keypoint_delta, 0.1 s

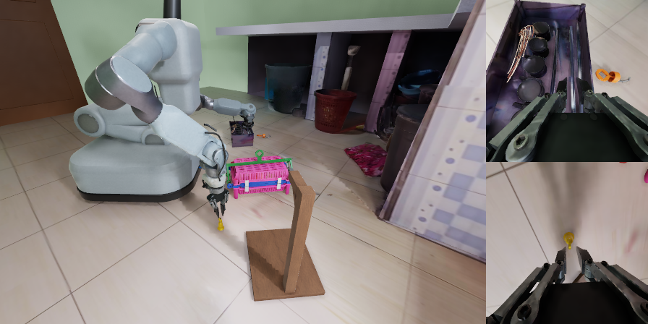R -96 636 664, 5 100 -5, 79 -1 61, 21. L 37 616 1621, -2 73 68, 99 -9 12, 18. Camera 712, 0 49 87, 100 0 0

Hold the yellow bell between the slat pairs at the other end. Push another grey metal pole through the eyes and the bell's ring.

R499509499502499503495500497 L501507503497499499506498501
